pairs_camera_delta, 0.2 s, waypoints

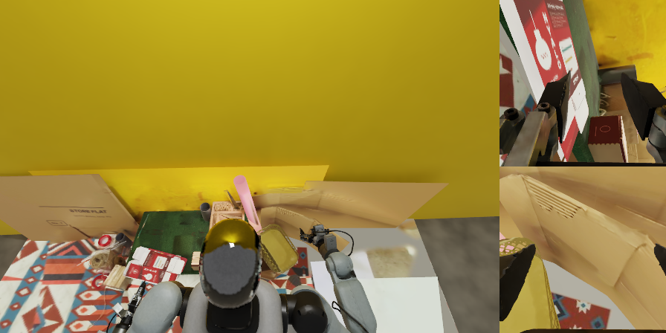R 308 314 1215, -18 -28 94, 98 -17 13, 92. L -517 577 1137, 16 -66 73, 27 -69 -68, 40. Camera 1322, 0 -62 -79

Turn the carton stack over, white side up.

L: position x=+0 y=+22 z=+16 rotation rx=+3.3 ry=+3.5 rz=-6.6 grip=-1
